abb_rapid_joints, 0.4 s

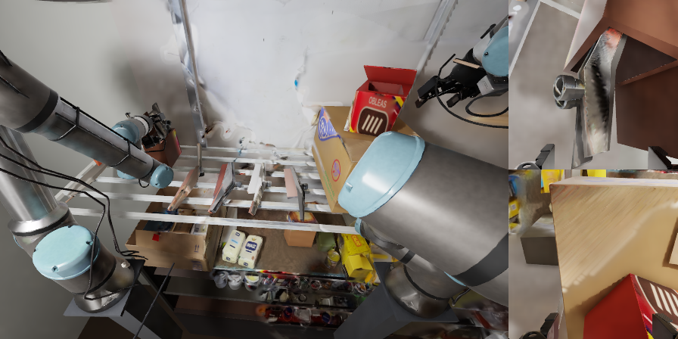R joints 44 -128 111 -95 -71 -42, 366 -527 414, 48 -2 -88, 1 100 -2, 88. L joints 61 -79 139 -217 -50 -28, 588 478 255, 93 21 -30, -28 94 -22, 87. Camera -253 2 679, 76 2 -65, 2 -100 -1
T_ROB_R: MoveAbsJ [43.8,-127.8,111.2,-94.9,-71.1,-42.2], vmax, fine, tool0;
T_ROB_R: g_MoveTo 87.6;
T_ROB_L: MoveAbsJ [60.7,-79.3,139.2,-217.3,-50.5,-27.7], vmax, fine, tool0;
T_ROB_L: g_MoveTo 87.1;

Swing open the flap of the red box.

T_ROB_L: MoveAbsJ [57.6,-86.9,141.5,-210.9,-47.6,-29.3], vmax, fine, tool0;
T_ROB_L: g_MoveTo 87.4;
